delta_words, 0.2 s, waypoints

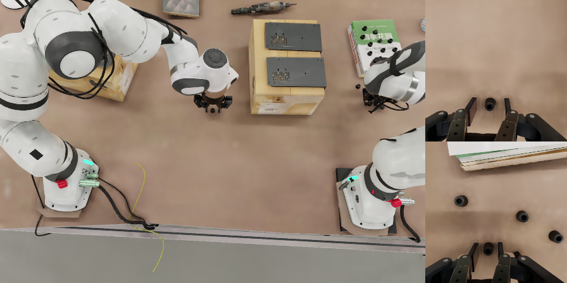R 630 1188 576, 0 100 0, 100 0 -3, 32. L 14 1190 544, 0 100 0, 100 0 -3, 45. Camera 1205, 1 94 33, 100 -1 0

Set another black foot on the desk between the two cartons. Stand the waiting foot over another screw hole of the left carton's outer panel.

R right 0 close 3 L left 1 near 1 tipaway 0 close 5
